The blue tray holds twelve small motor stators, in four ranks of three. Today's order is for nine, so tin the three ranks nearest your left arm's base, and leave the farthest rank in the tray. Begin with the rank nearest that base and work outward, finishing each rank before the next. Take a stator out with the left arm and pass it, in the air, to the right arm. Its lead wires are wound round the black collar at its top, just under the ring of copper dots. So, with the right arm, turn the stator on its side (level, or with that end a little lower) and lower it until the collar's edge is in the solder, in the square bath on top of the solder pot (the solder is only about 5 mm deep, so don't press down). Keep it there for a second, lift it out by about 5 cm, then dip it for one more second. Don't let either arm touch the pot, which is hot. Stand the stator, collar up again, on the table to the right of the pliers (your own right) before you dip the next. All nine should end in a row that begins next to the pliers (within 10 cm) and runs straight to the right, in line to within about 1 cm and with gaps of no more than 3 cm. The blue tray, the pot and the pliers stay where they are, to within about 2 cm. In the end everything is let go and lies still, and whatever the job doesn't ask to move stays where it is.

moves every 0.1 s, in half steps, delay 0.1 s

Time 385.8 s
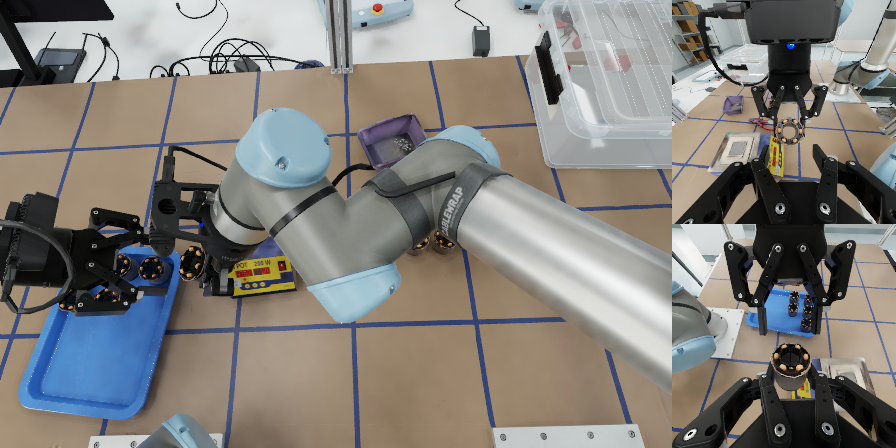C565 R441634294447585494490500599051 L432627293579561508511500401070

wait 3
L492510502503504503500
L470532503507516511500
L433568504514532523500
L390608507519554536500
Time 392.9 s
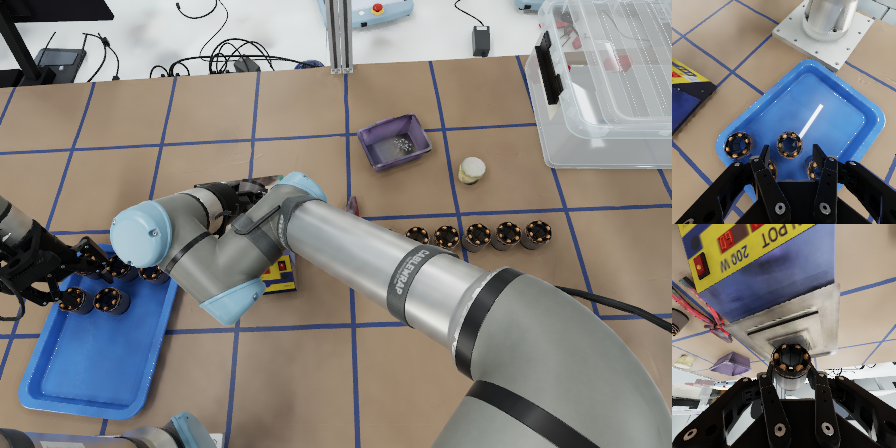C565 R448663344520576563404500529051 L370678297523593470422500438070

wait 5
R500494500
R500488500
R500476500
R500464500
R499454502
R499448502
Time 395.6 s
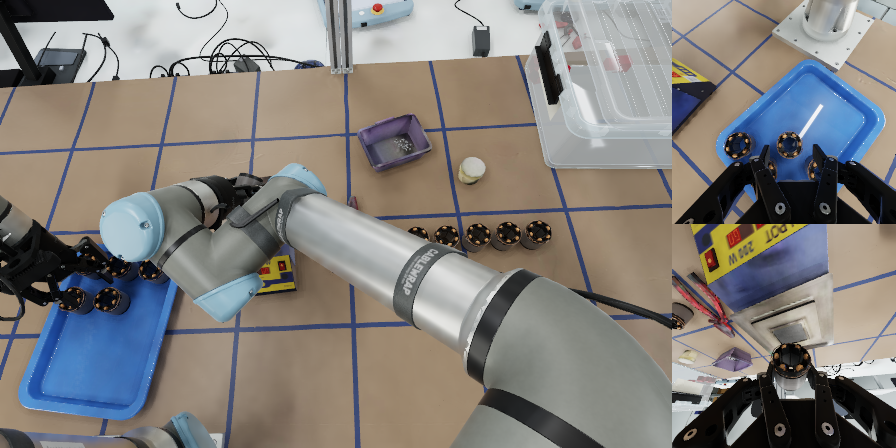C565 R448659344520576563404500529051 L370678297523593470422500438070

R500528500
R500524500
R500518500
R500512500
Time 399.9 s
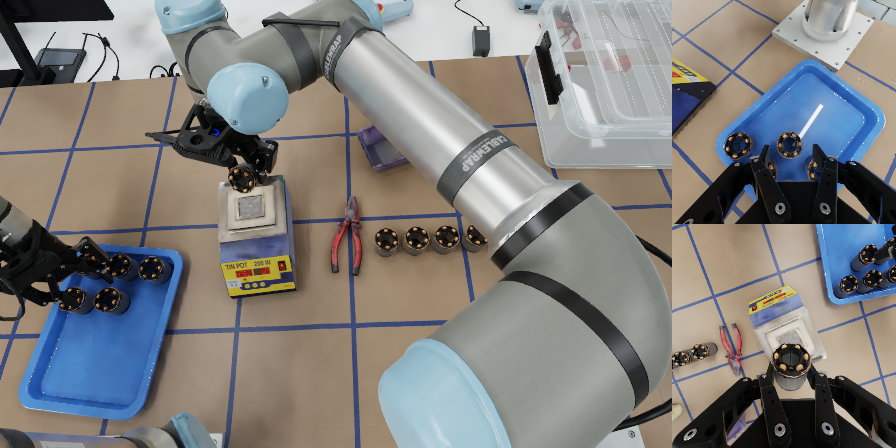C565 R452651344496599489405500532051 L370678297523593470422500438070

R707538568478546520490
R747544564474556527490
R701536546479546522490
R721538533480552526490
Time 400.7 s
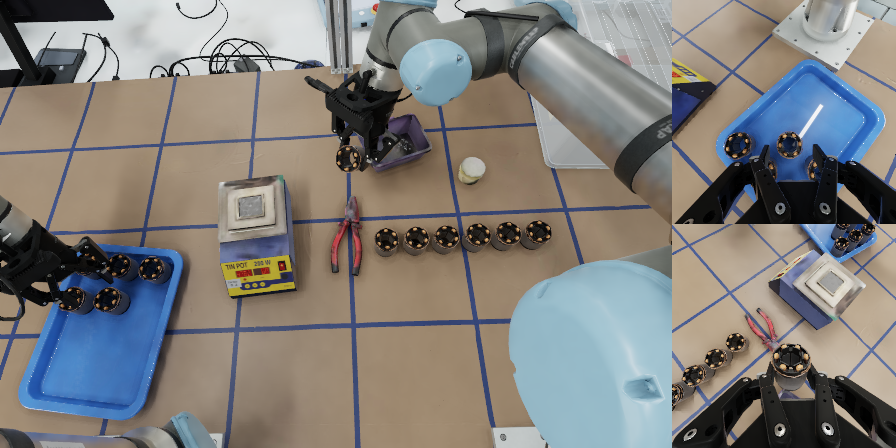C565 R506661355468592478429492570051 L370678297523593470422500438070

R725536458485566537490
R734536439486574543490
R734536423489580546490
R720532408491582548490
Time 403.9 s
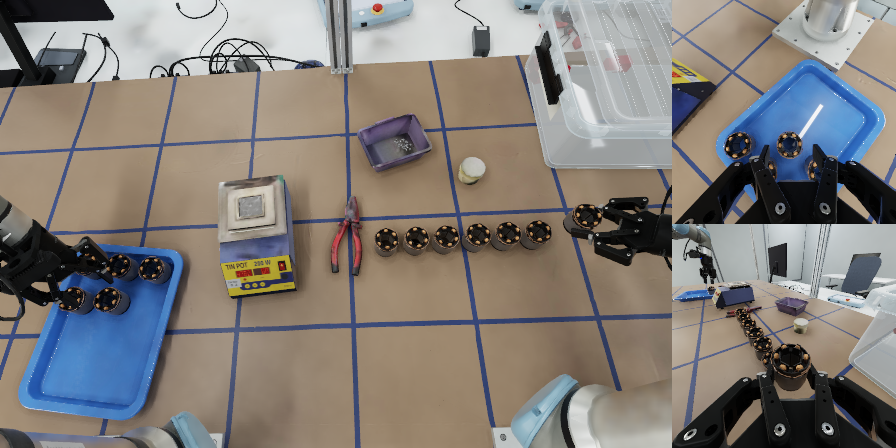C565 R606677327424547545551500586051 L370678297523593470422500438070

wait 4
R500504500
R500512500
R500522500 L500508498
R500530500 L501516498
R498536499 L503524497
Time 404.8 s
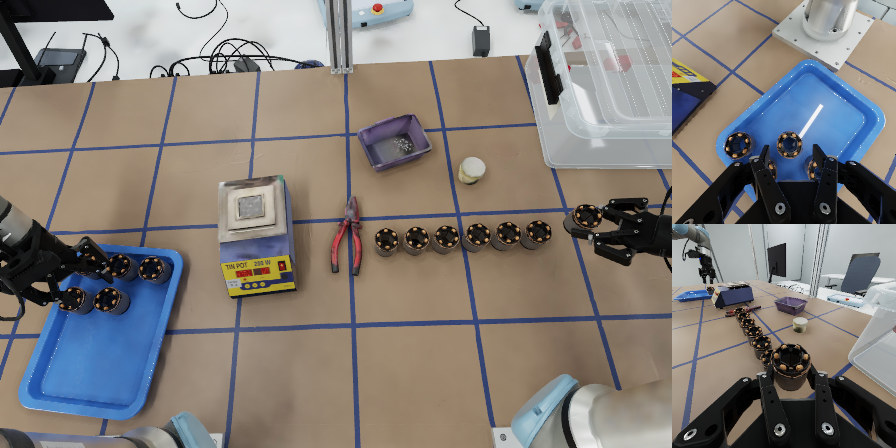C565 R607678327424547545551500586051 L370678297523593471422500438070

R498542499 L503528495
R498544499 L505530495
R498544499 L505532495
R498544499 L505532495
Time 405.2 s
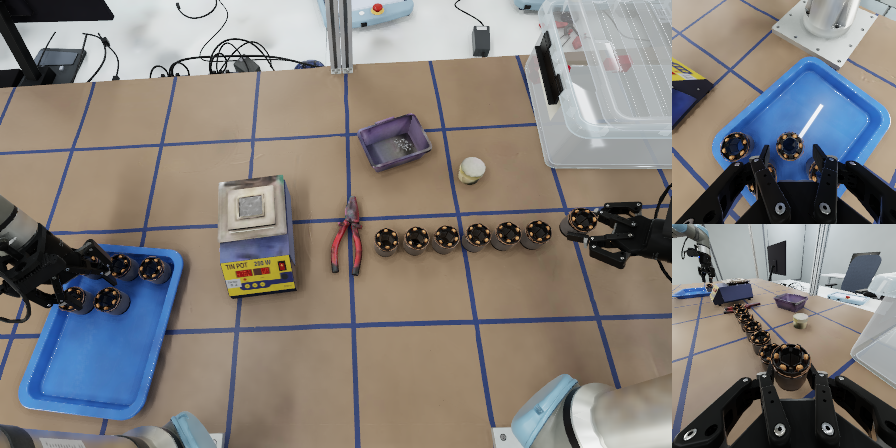C565 R607682327424547545551500586051 L370681296523593471422500438070

R498544499 L505532495
R498544499 L505530495
R498544499 L505530495
R498540499 L503524495
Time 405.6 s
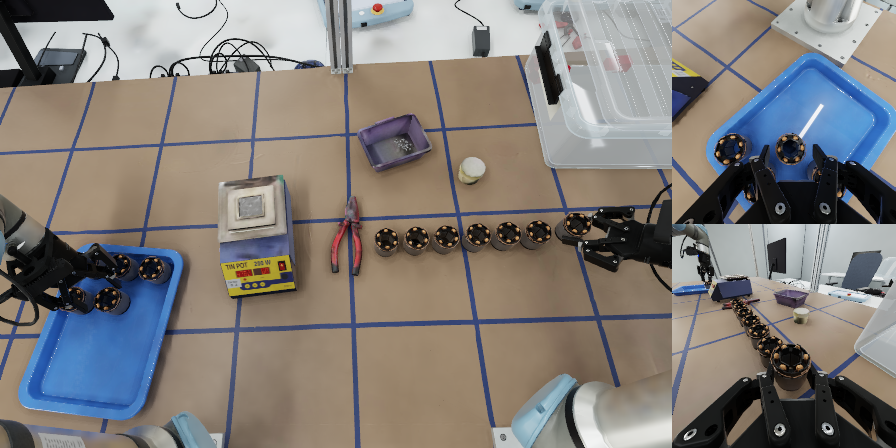C565 R607688327424547545551500586051 L370684296523593471422500438070

R498538499 L503522497
R498530499 L501516498
R498524499 L501512498
R498516499 L501508498500500500460
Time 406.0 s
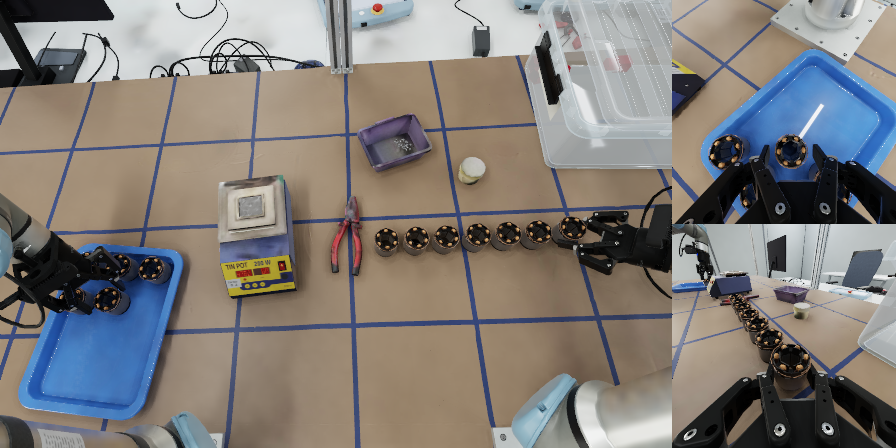C565 R607692327424547545551500586051 L371687296523593471422500438070

R498512499 L501504498500500500460
R498508499 L502502500500500500460
R498504499
R498502499500500500522 L500502500500500500460
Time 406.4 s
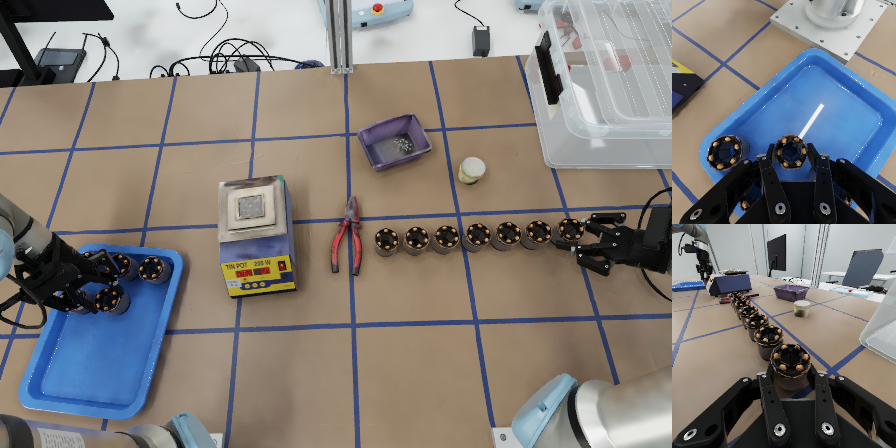C565 R607694327424547545551500586051 L371688295523593471422500438053

R500502498500500500522 L500502500500500500460
R500502498500500500522 L500496500500500500460
R500500498500500500522 L500492500500500500460
R500496498500500500521 L500482500
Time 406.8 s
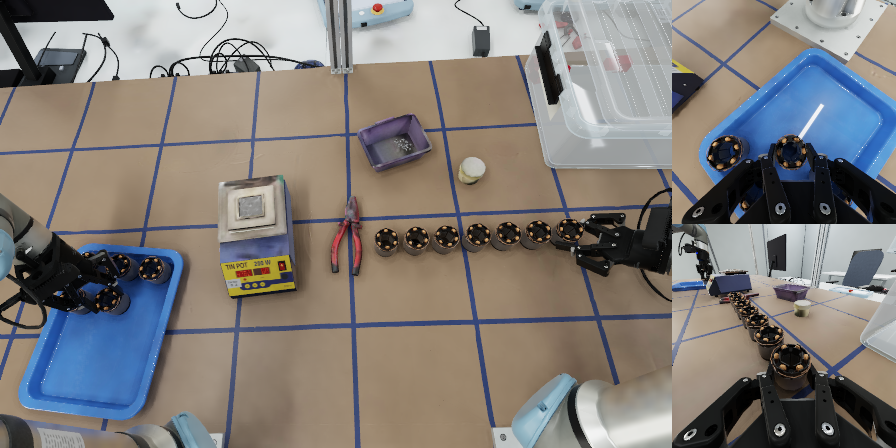C565 R607694327424547545551500586067 L371688295523593471422500438051

R501490498500500500505 L500472500
R503480497 L500464500
R505470497 L499460502
R507462496 L499458502
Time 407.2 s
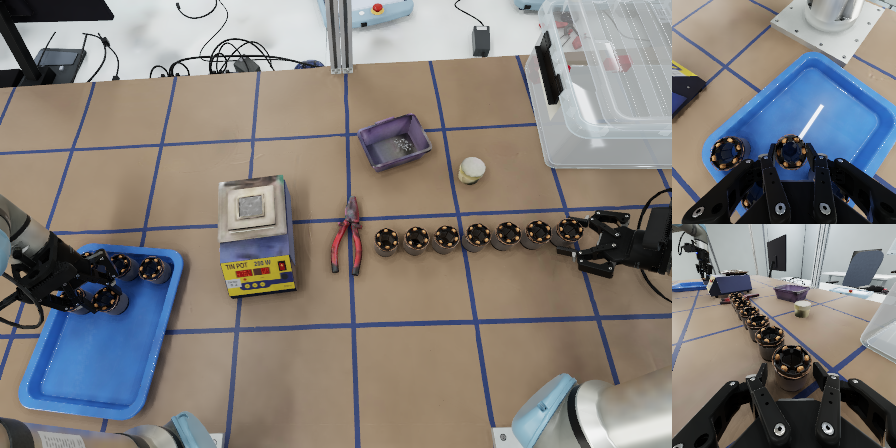C565 R607693327424547545551500586072 L371685295523593470422500438051

R510458498 L499458502
R512454497 L499458502
R512454497 L499458502
R512454497 L499458502
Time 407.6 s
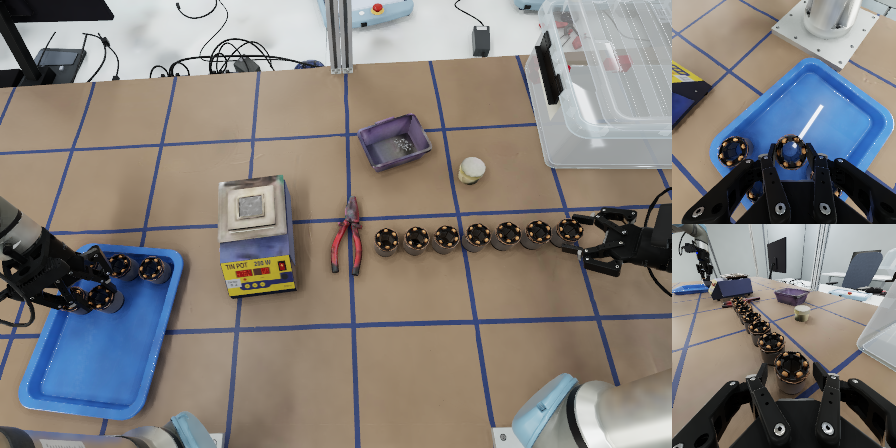C565 R607688326424547545551500586072 L371680295523593470422500438051

R512454497 L499458502
R510454498 L499458502
R510454498 L499458502
R510458498 L498458500
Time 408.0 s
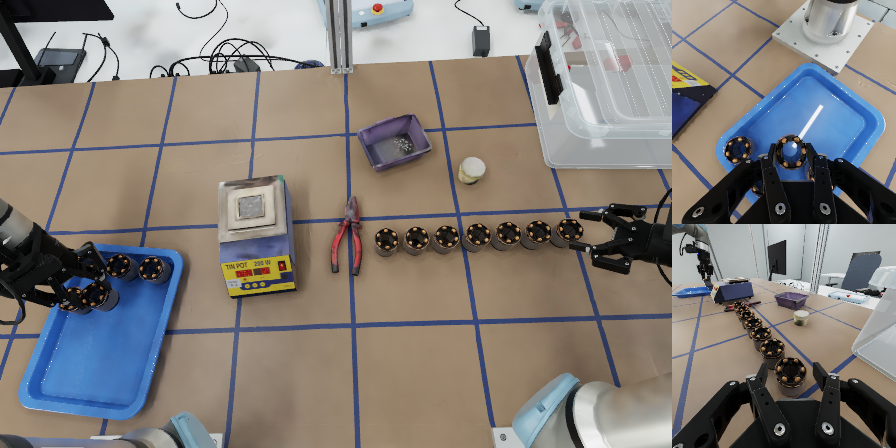C565 R608683326424547545551500586072 L371676295523593470422500438051

R510462498 L498460500
R508472498 L498468500
R506482499 L498478500
R504488499 L499486502
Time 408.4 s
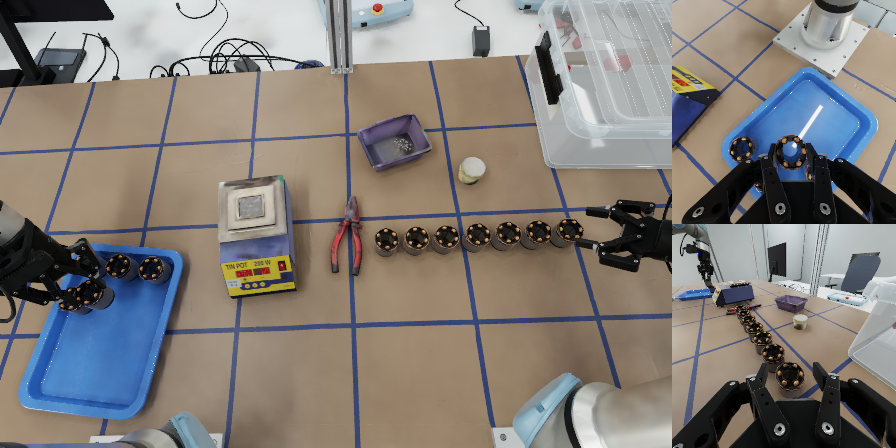C565 R609679326424547545551500586072 L371672295523593470422500438051

R504494499 L499490502
R504496501 L499494502
R504496501 L499494502
R502496501 L498496500
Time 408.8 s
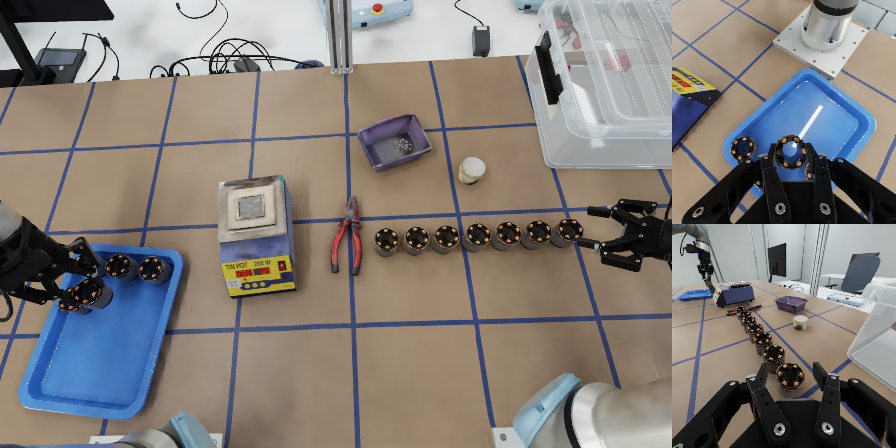C565 R609678325424547545551500586072 L371671295523593470422500438051

hold
hold
hold
hold
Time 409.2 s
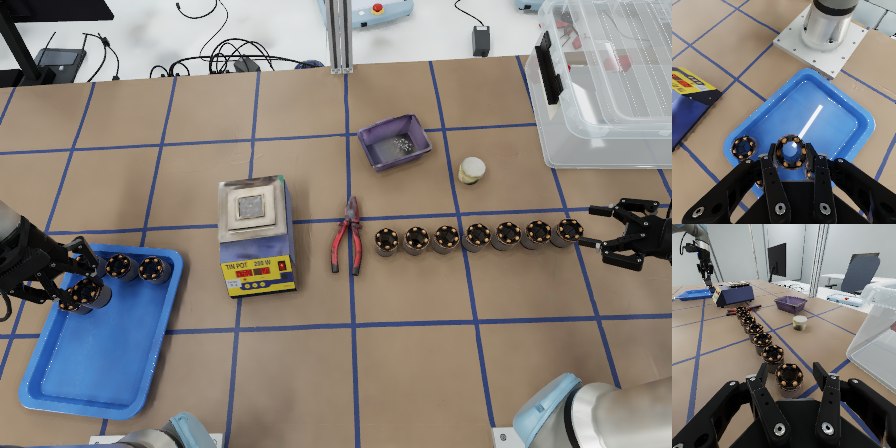C565 R609678326424547545551500586072 L371671295523593471422500438051

hold
L510496500500496498490
L539486499500486494490
L582468498502468485490
L631446498502450477490
L678424494500432467490
L713400494494416460490
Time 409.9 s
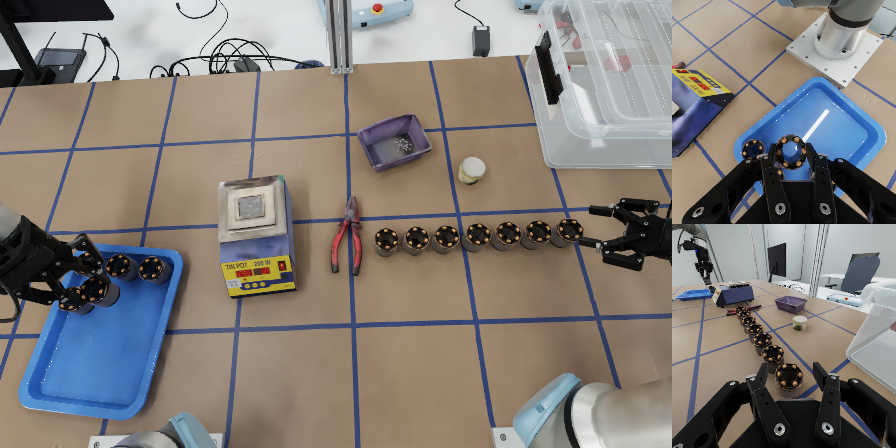C565 R609678326424547545551500586072 L381666295533591476432505427051

L737382492488406452490
L688404494488424462490
L690396493485422456490
L686390494480422453490
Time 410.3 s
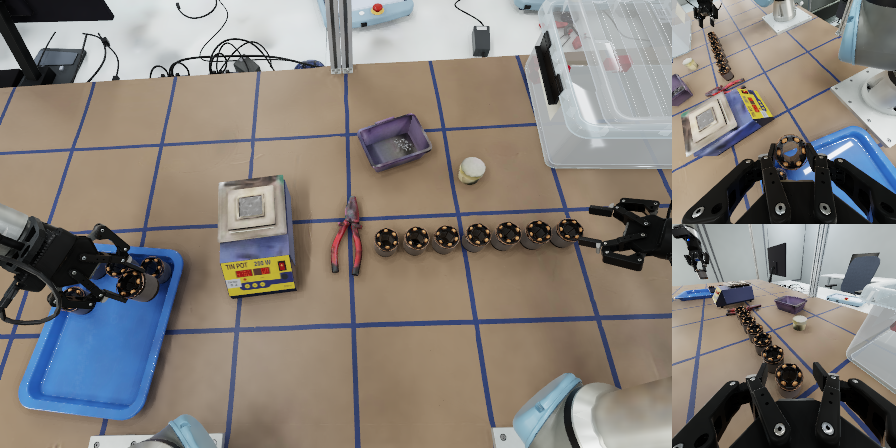C565 R609678326424547545551500586072 L404655295553584487459512410051

L688382494475420449490
L678382494473424449490
L651394495474434453490
L614418494478450462490
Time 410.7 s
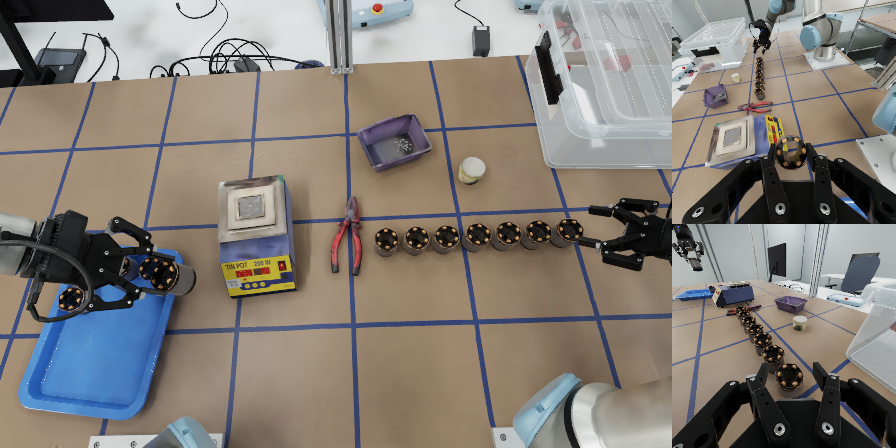C565 R609678326424547545551500586072 L428640294572570502496507400051

L573446496485466475490
L543470498490480484490
L524486498494490491490
L512494499497496497490
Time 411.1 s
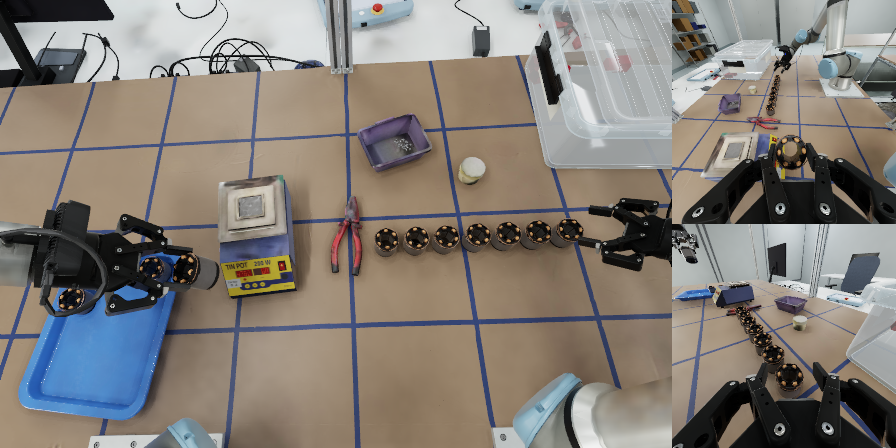C565 R609678326424547545551500586072 L436634294578563508509501400051

L508498498
L504500499
hold
hold
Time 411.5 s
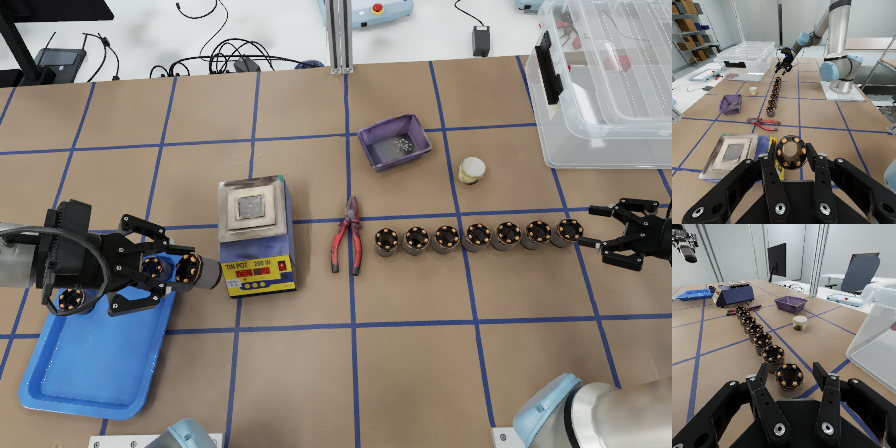C565 R609678326424547545551500586072 L437633293578562508510500401051

hold
R496500501
R483498506496494499500
R461496516493488496500
R433492527488482493500
R403488539483474490500
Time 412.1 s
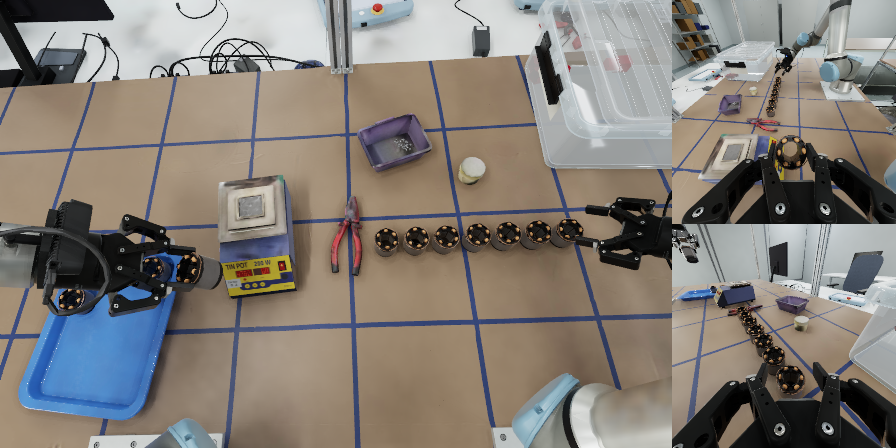C565 R607678326423548543550501587072 L437633293578562508510500401051

R370482547480468486500
R338476553477462481500
R308468556476458477500
R278460554476456471500
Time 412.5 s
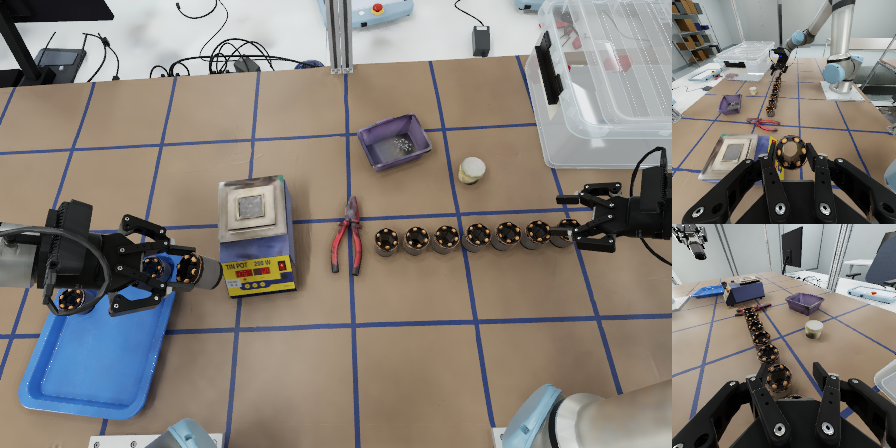C565 R593676331421555529538506592072 L437633293578562508510500401051

R250450548478454468500
R300458534485466473500
R279450524487466472500
R257442511490466469500
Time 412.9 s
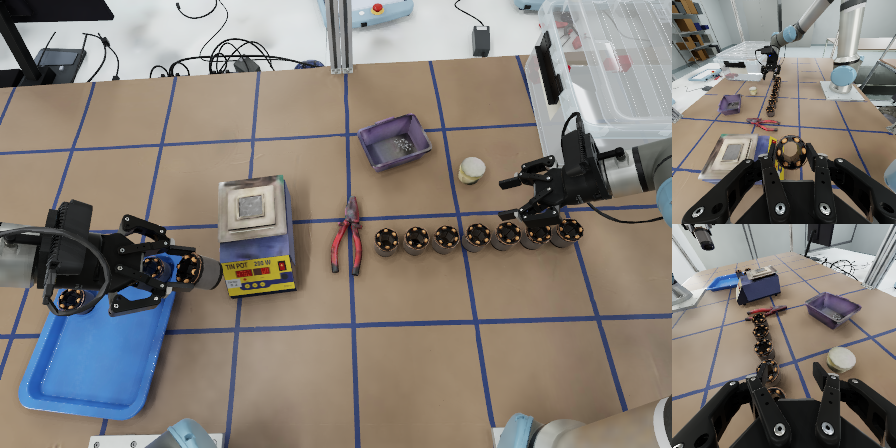C565 R563671338426566508521512597072 L437633293578562508510500401051

R305450506494474477500
R272438493498472474500
R244426476499472473500
R292438476500478477500
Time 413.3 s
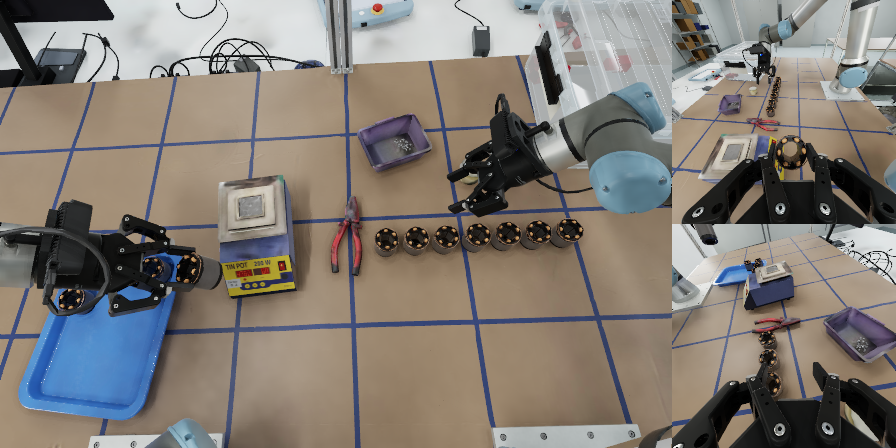C565 R540666338432573498512514598072 L437633293578562508510500401051

R262426457504478476500
R242414435507478478500
R292428443508484483500
R268416422511484485500
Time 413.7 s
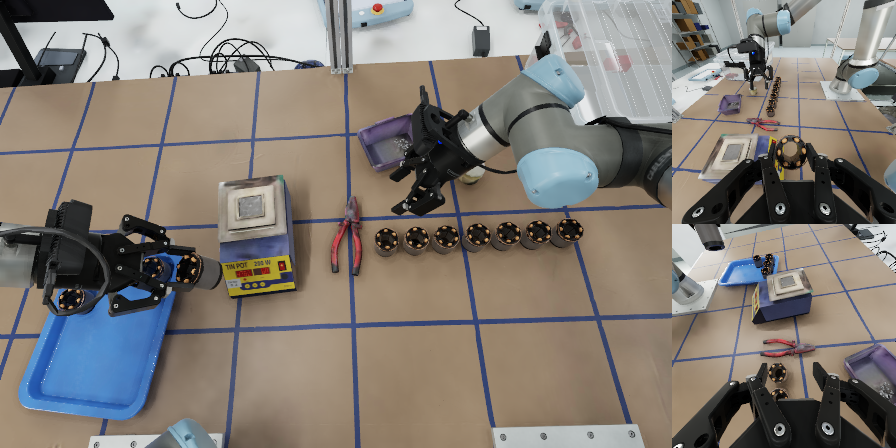C565 R511657333440580492503512599072 L437633293578562508510500401051

R258406400511484487500
R308424416510488489500
R296414394510488491500
R296408378513488495500
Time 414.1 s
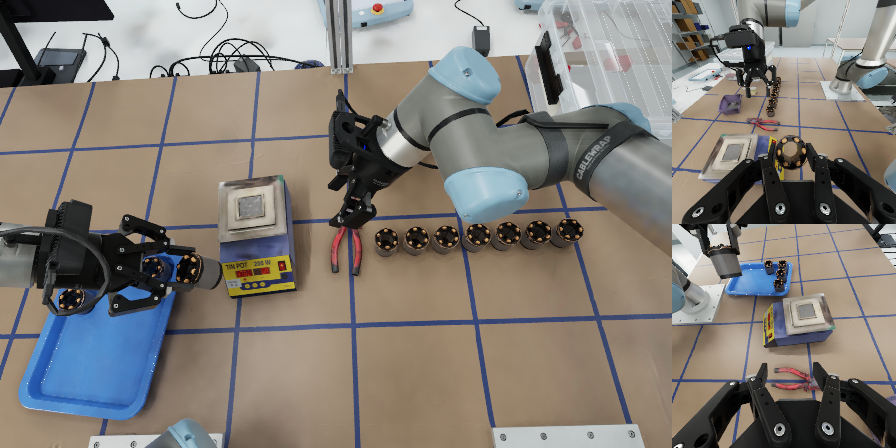C565 R482647322446584491496508600072 L437633293578562508510500401051

R341424400509490496500
R337420386510490498500
R349420383510492500500
R357422381511492501500
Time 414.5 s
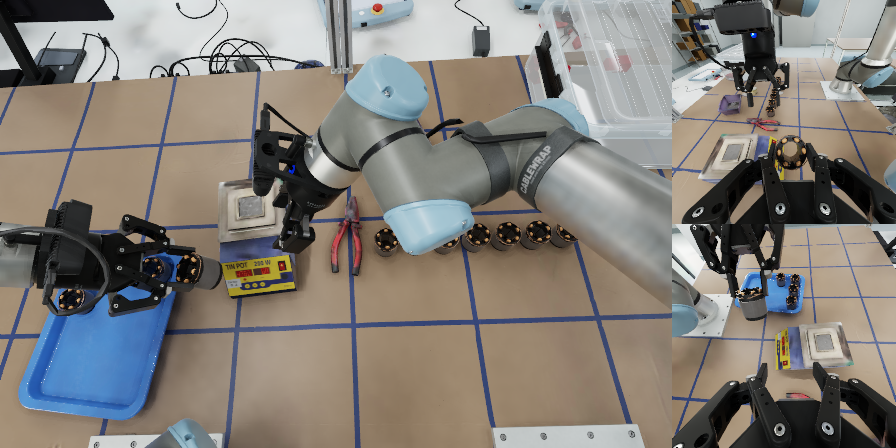C565 R461638309448585492492504600072 L437633293578562508510500401051

R375428389509494502500
R404442413507496502500
R438460441
R465474466
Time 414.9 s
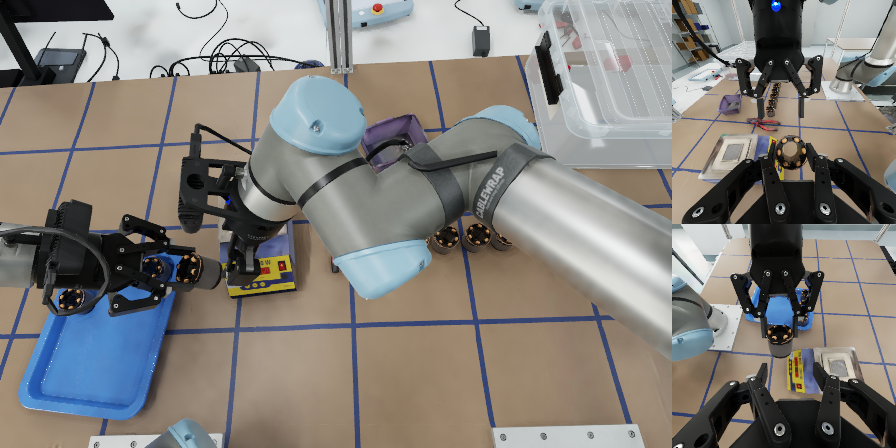C565 R447630296448585493490501599072 L437633293578562508510500401051

R481484482
R492490492
R495492497
R498494500
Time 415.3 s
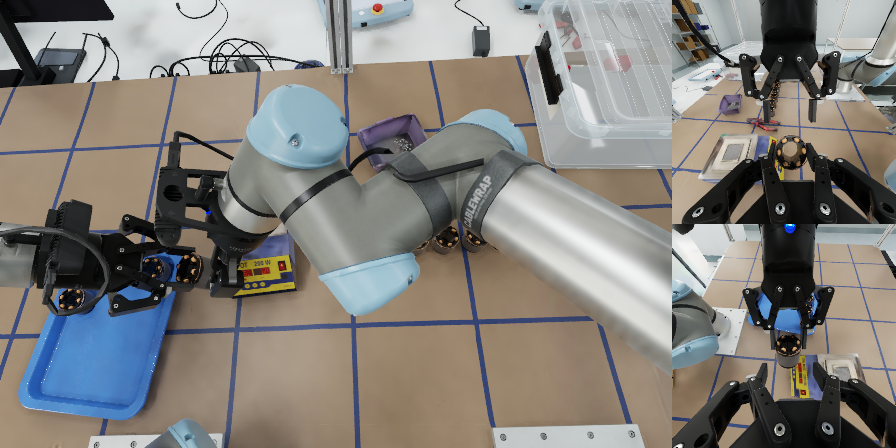C565 R445629294448585494489501599072 L437633293578562508510500401051

R500496502
hold
hold
hold
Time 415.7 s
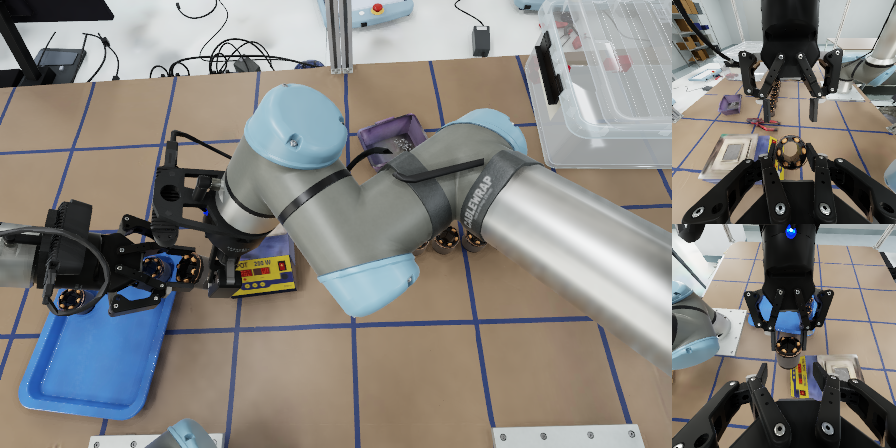C565 R445628294447585494490500599072 L437633293578562508510500401051

hold
R494512501
R489520499
R481530499
R476540496
R474544494
R473546492
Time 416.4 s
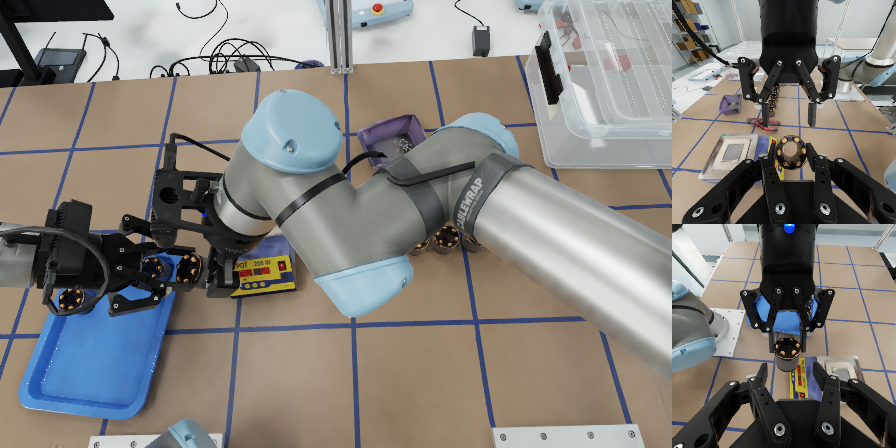C565 R443630294447585495490500599072 L437633293578562508510500401051

R473546492
R473546492
R478540493
R480536495
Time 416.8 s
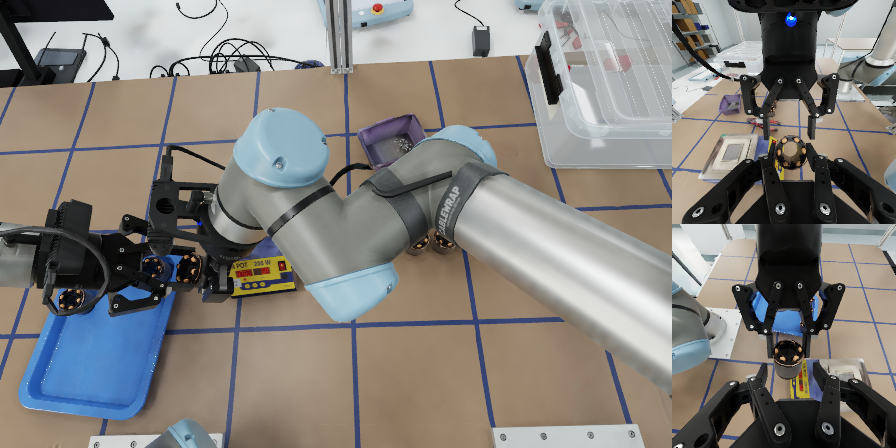C565 R440635294447585495490500599072 L437633293578562508510500401051

R482532494
R486528495
R488524495
R492518494
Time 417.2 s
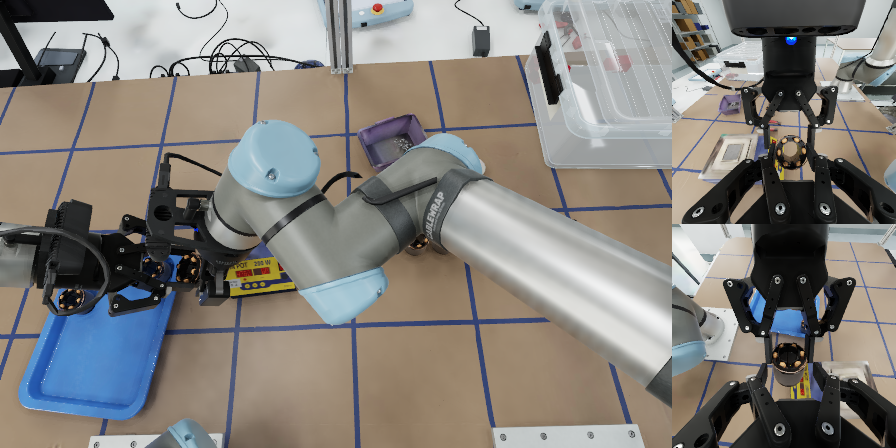C565 R438638294447585495490500599072 L437633293578562508510500401051

R495516495
R495512495500500500460
R497510497500500500460
R497508497500500500460
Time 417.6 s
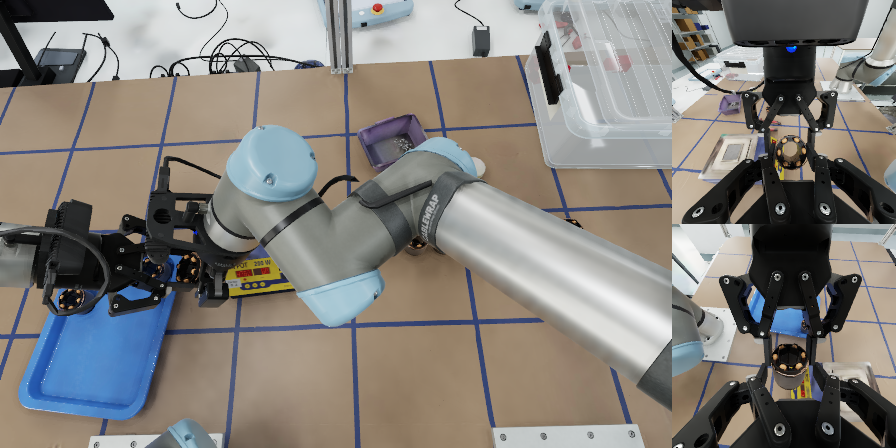C565 R437640294447585495490500599072 L437633293578562508510500401051

R499508496
R499506496500500498460
R500506498500500498460
R500506498500500498460 L502498500500500498519
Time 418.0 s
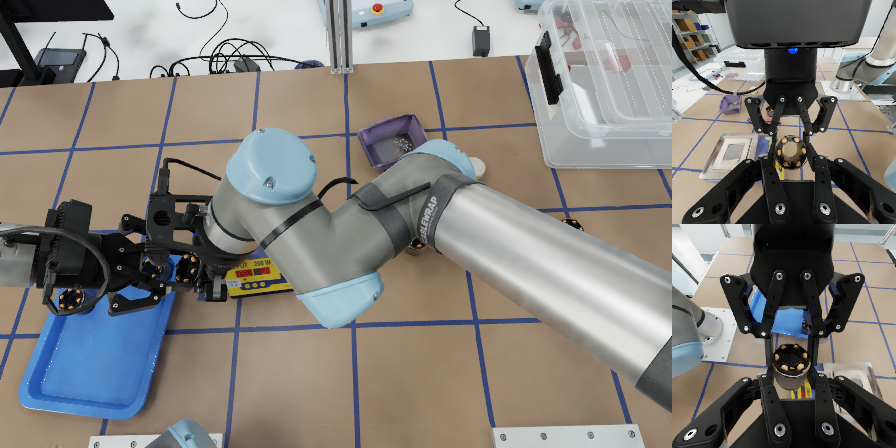C565 R437640293447585495490500599050 L437633294578562508510500401051

R500506498500500498460 L502498500500500498519
R504498499 L496492499500500498519
R508490500 L489484499500500498519
R515480500 L481478499500500500515
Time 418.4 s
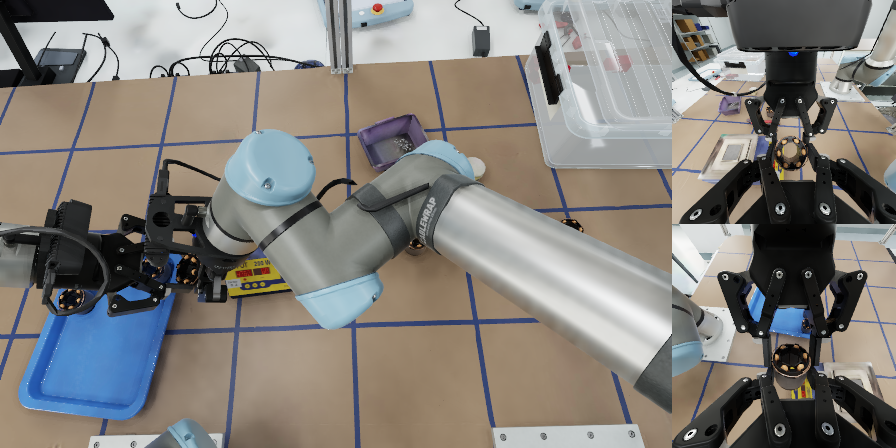C565 R437640293448585495490500599051 L437633293579561508510500401063

R519468503 L475474498
R522460505 L470470497
R524456504 L468468496
R517464504 L474474496
